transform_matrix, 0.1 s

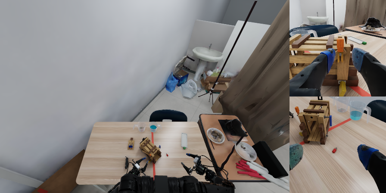R 234 -238 185, 62 75 -22, 77 -63 0, 79. L 233 64 136, 71 -68 18, -69 -72 1, 26. Camera -109 75 1221, 70 2 -71, 3 -100 1
right matrix: 0.134 0.773 0.620 0.234 0.169 -0.634 0.754 -0.238 0.977 0.004 -0.215 0.185; gripper: 0.079
left matrix: -0.123 -0.695 0.709 0.233 0.126 -0.719 -0.683 0.064 0.984 0.006 0.176 0.136; gripper: 0.026

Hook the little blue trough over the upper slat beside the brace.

right matrix: 0.134 0.773 0.620 0.234 0.170 -0.635 0.754 -0.238 0.976 0.005 -0.216 0.185; gripper: 0.080
left matrix: -0.126 -0.687 0.716 0.233 0.123 -0.727 -0.676 0.065 0.984 0.003 0.176 0.136; gripper: 0.029
